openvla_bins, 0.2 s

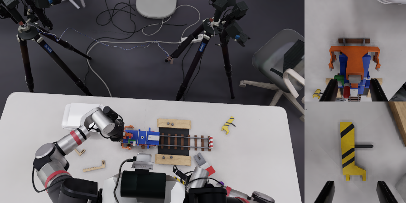R 210 451 1222, 3 38 92, 61 -74 29, 64. L -167 175 1249, 26 38 89, 7 -93 37, 48. Camera 1358, -1 -37 -93

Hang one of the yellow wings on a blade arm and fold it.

128 130 129 128 128 128 190 128 128 128 128 128 128 142
